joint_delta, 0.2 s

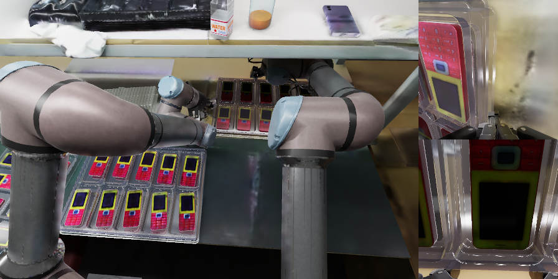R joints 89 -28 49 -130 -91 2, 925 -186 6, 33 -2 -95, 5 100 0, 88. L joints 65 -48 99 -176 -99 -31, 728 63 20, 45 -39 -80, 4 91 -42, 0. Camera 65 -3 754, 56 7 -83, 7 -100 -4

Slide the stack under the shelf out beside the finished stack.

R490456588456506481500 L470479546467519466501
